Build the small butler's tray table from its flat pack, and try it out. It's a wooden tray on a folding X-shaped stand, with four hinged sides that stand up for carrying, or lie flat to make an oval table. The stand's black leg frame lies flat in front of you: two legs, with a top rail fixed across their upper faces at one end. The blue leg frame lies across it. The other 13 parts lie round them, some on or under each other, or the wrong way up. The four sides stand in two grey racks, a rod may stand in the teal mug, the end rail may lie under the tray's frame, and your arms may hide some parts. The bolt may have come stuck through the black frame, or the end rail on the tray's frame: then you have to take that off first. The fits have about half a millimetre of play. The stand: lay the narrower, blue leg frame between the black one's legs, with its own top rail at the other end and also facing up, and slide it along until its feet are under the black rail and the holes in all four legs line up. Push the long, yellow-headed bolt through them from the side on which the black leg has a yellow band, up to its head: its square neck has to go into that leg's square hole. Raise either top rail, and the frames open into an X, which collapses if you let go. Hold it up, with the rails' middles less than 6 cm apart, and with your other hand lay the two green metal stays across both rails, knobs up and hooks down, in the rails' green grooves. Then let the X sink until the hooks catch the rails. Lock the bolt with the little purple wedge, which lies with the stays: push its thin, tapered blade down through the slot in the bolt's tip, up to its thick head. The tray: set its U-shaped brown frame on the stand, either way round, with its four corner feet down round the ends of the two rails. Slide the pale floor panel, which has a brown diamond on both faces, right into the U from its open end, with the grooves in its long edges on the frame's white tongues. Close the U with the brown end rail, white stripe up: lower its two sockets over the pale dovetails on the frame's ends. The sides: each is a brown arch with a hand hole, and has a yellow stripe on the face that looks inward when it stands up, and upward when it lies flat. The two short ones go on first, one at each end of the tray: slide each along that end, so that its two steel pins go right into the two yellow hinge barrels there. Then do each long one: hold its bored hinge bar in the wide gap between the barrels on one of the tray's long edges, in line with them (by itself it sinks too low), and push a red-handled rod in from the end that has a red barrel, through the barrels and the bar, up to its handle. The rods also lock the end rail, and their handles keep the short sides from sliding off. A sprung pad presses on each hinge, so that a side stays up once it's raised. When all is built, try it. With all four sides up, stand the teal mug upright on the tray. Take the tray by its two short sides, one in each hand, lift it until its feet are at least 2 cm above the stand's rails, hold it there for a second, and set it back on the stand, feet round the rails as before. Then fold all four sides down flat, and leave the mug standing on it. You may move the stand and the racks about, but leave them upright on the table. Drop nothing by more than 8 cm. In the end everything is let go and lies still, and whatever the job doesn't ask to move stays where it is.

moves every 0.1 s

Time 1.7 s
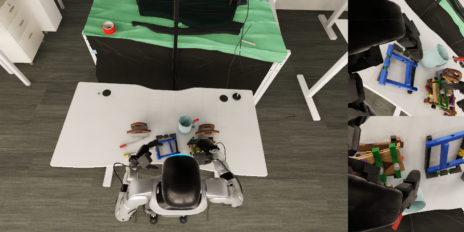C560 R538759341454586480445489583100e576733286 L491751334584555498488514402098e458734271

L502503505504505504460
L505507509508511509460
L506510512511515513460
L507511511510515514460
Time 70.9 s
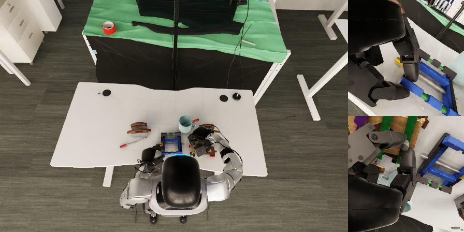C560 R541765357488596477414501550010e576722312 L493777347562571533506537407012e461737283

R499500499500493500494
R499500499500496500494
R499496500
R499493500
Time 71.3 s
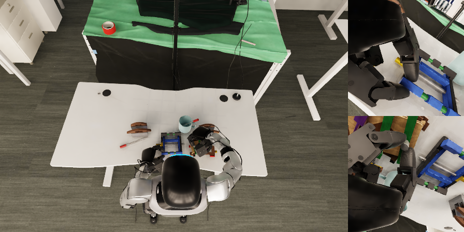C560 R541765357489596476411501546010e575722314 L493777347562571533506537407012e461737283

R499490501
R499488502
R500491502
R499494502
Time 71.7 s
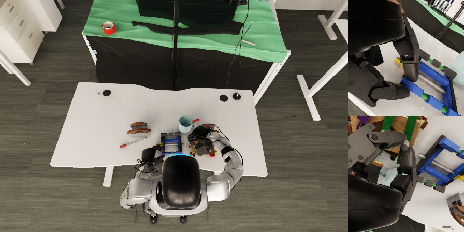C560 R541762357490597476411502545010e576721313 L493777347562571533506537407012e461737283

R500497502
R500498502
R500498502
R500498502
R500498502
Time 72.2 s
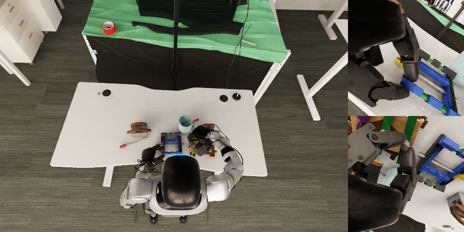C560 R540762357489596476411501546010e576721313 L493777347562571533506537407012e461737283

hold
hold
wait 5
R499491500 L497496501496500500491
R499483500 L494491503491500500491
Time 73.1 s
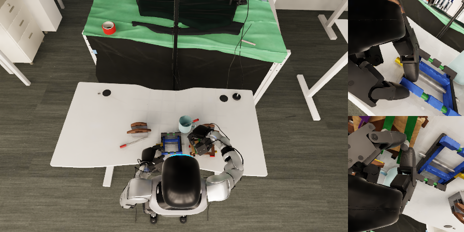C560 R541760357489596476411502546010e577720313 L493777347562573530505534406012e461737283

R497474500 L492487505488500499491
R495472499500501501494 L490486506487499499490
R493467500 L489486506487499499490
R491464501 L489486507488498500490
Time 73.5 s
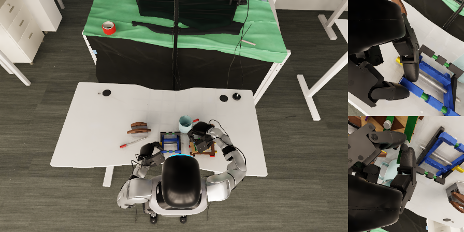C560 R539750357489596476412501547010e578719313 L491773348563576517504519402013e458736283

R483471503500502501494 L489486508488499500490
R476478505500504502494 L489485509488499499490
R469486507500505503494 L488485509488499499490
R467489507500505503494 L489485509488498499490
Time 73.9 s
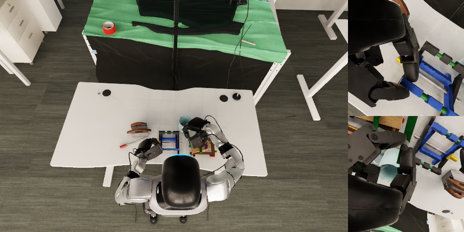C560 R530743359484596476414498551010e576718316 L488769349563577504503502400013e455734287

R465494508500505502494 L489486510488499500490
R465499508500505501494 L488486510488499500490
R464501509500505501494 L488486511488499500490
R465502510500506500494 L488486511488498500490
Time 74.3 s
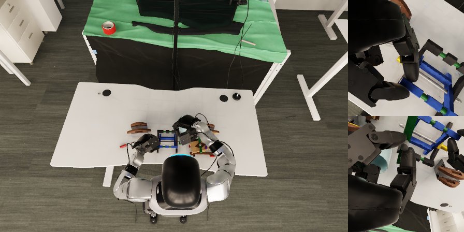C560 R517741362479595476417496555010e568720320 L486764352563577491502486401013e453732293

R466503510500507500494 L488486511488498500490
R466503510500506501494 L487487512488498500490
R466503510501506501494 L487487512488499500490
R467503510501506500494 L488488512489499500490
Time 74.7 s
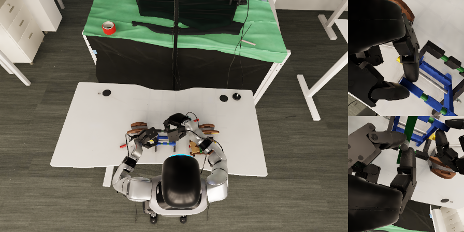C560 R505741365475594476421494561010e558721324 L483760355563574478503470405013e452728300

R479503507501504499494 L491492509493499500490
R482505506501503499494 L492492509494499500490
R483507506502503500494 L492492509493499500490
R480507505502502500494 L491492510493499500490
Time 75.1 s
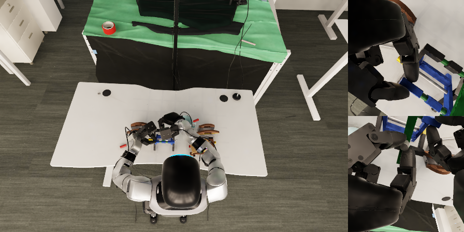C560 R498743367472593476424494565010e551720326 L481758357564571470502460408013e452725305

R487505503 L493494508496499500490
R490505503502501499494 L493495507497499501490
R490506501 L493495506497499501490
R489506501 L492495507497499501490
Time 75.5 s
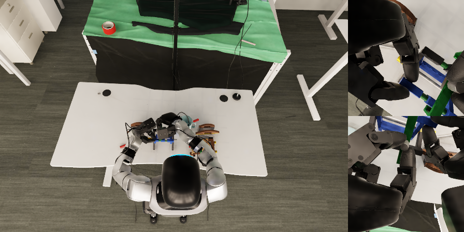C560 R495745368471593477426494567010e548720326 L480757358563569465502454411013e452723309

R490505501 L492495507498499501490
R490504501502499499494 L493495507498499501490
R490505501 L493495506498499501490
R491505501502500499494 L493495506498498501490
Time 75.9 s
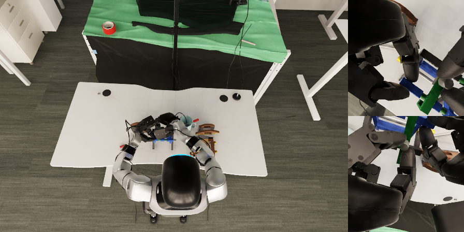C560 R492746369471593477427494568010e545719326 L479756359563568462501450413013e452722311

R493503500 L494496506
R495501499503499499494 L494497505
R497500499503498499494 L495497505
R497499499503498499494 L495497504
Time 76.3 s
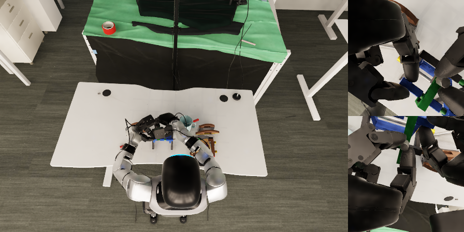C560 R492747369470593477427494568010e544719326 L479756359563567461502448414013e452721312

R496500498503498499494 L495497504
R497500498503498499494 L495497504
R497499499 L496497504
R498499498 L498497504
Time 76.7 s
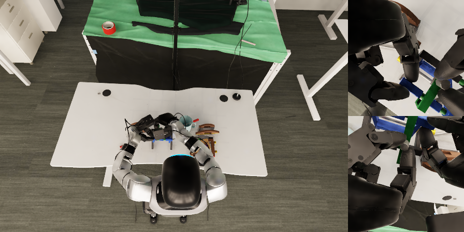C560 R491747369471593479426493567010e544719326 L478756359563567462503448414013e452721312

R499500499 L499497503
L500497503
L500497502
L501498502
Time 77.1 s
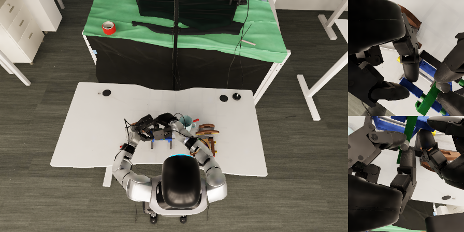C560 R491747368472594479426492567010e544719326 L478756360563568463504449414013e452721312

L501498501
L502498501
L502499500
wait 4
R500502500
R500504500499501500494
R500505500
R500505499499502500494
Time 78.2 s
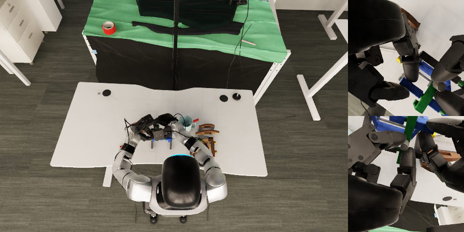C560 R491748368471593479427493568010e543720326 L478756360563568463503450414013e452721312

R500505499
R500505499499502501494
R500503500
R501503500
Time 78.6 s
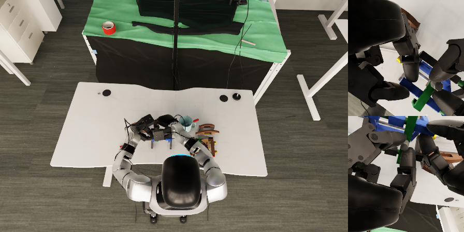C560 R491750368470593478428493569010e543721325 L478756360563568463503450414013e452721312

R502502500
R503501500
R504501500
R504501499
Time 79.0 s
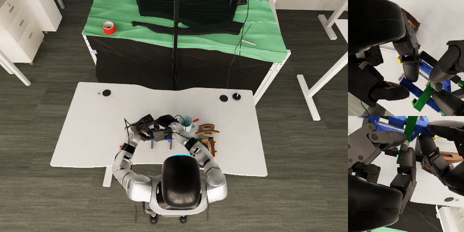C560 R491750368470593479428493569010e544721325 L478756360563568463503450414013e452721312

R503501499
R503501500
R502502500
R501503500
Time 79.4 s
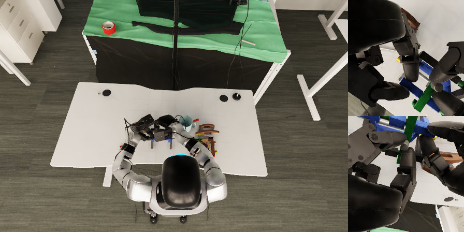C560 R491750368470593479428492569010e544721325 L478756360563568463503450414013e452721312

R500503500
R500504500
R501504501
R500500500500500500494
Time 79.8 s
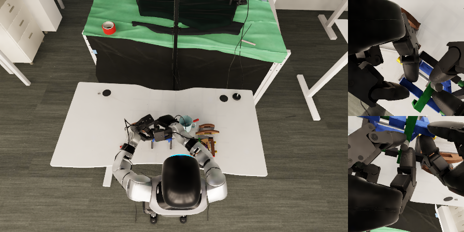C560 R491750368469593479428492569010e544721325 L478756360563568463504450414013e452721312

hold
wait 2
R501500500
R502501500500500498494
R502501500499501498494
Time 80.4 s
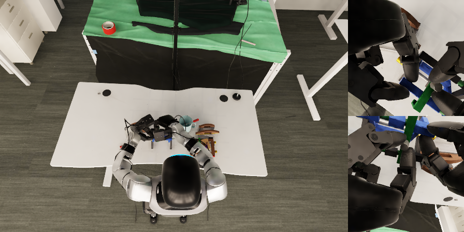C560 R491750368470593479428492569010e544721325 L478756360563568463503450414013e452721312

R503501501499501497494
R503501501
R502501501
R501501501
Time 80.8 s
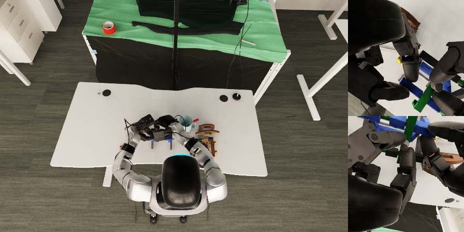C560 R491750368471593478428494569010e544721325 L478756360564568463503450414013e452721312

R501502501
R501503501
R500503501
R500502501
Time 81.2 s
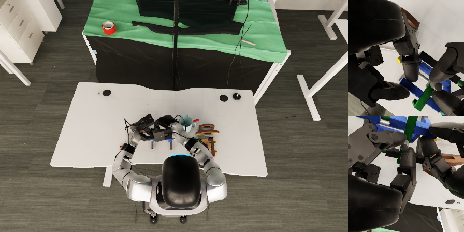C560 R492751368472593478428495569010e544721325 L478756360564568463503450414013e452721312

hold
hold
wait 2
R500500501500500500522
R500500500500500500522
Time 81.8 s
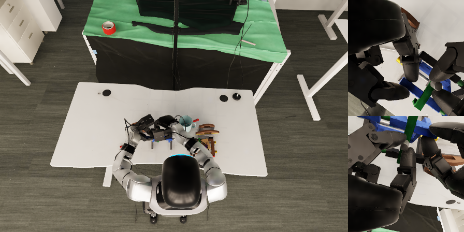C560 R492751368472593478428495569012e543721325 L478756360564568463503450414013e452721312

R500500499500500500516
R499499499500499501512
R499493499500499501509
R500487500500500501507
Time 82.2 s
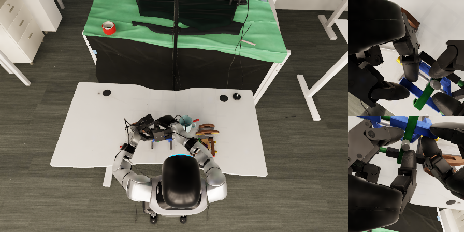C560 R492751368472593478428495569021e544721325 L478756360564568463503450414013e452721312

R509481500501500501506
R518478500501500500505
R529484497503499498505
R533490493503498497505
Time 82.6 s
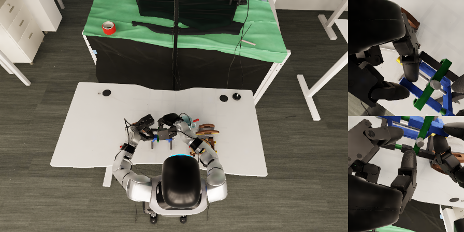C560 R500746368475595480428496569022e551721325 L478756360564568463503450414013e452721312

R538494492505498496505
R525494494504498498505
R525494494504498497500
R529496494504497497500
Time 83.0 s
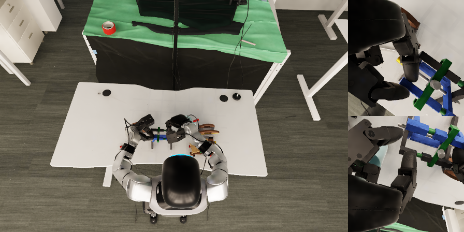C560 R511745365481597483426497568022e560722322 L478756360564568463503450414013e452721312

R539496493505498495500
R527495495504498497500
R526494495505498497500
R531496495505498497500
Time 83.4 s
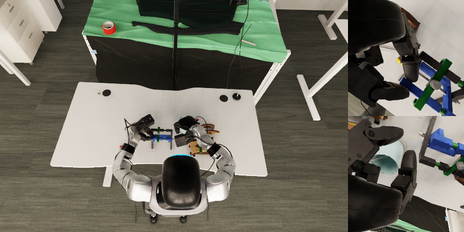C560 R522745363487598488425499566022e569722318 L478756360564568463503450414012e452721312

R541497493505498495500
R527495495504498497500
R525499496505498498500
R529506495505498498500
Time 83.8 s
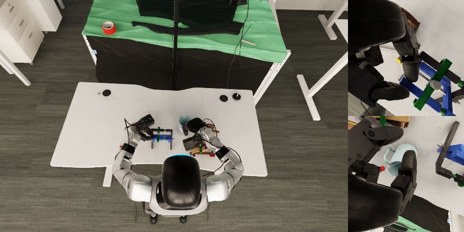C560 R534746361495600492423501564022e577720313 L478756360564568463503450414012e452721312

R537510495505499496500
R525505497504498498500
R519508499503499499500
R517511500502500499500
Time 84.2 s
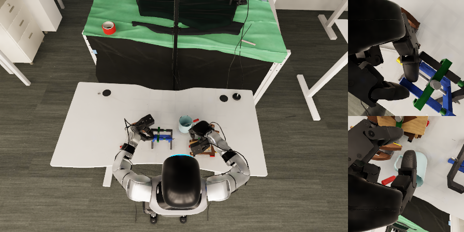C560 R542750359498600496422501562022e582719308 L478756360564568463503450414012e452721312

R517514499502501499500
R515511500
R512510500502501499500
R511508500
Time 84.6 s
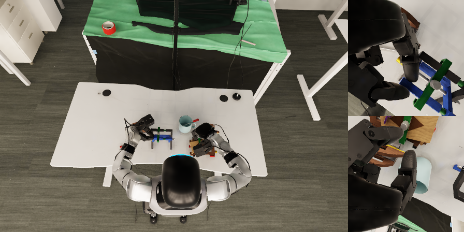C560 R545754359499600498421501562022e583719306 L478756360564568463503450414012e452721312

R510507499
R510506499500501499500
R510506499
R510507499501501499500
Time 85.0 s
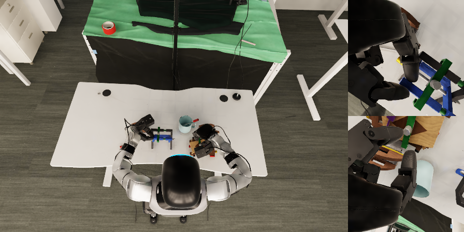C560 R548756359501600499421501562022e583719306 L478756360564568463503450414012e452721312

R508505499
R506503499
R505500500
R504500500
